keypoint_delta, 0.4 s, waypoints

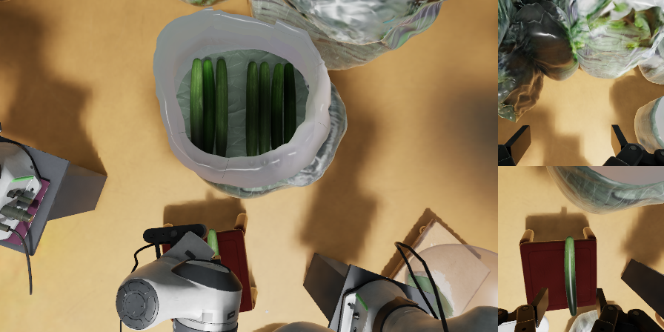R -64 883 -190, 18 98 -4, 98 -17 10, 57. L -453 543 361, 14 89 44, 94 2 -33, 88. Camera 1431, 6 100 3, 100 -6 0

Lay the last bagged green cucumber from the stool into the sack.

R497664382510502514508494517
